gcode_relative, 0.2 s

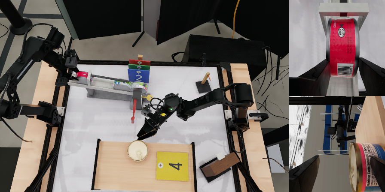R -111 20 209, -71 70 0, -1 -1 -100, 63. L 173 322 198, -5 -46 -88, -100 7 2, 31. Camera -303 12 1066, 40 -1 -92, 2 -100 1

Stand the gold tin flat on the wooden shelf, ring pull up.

T1 G91 G1 X-4.1 Y0.2 Z0.0 A0.0 B0.0 C0.0 S63.7
T2 G91 G1 X0.0 Y0.0 Z0.0 A0.0 B0.0 C0.0 S0.0
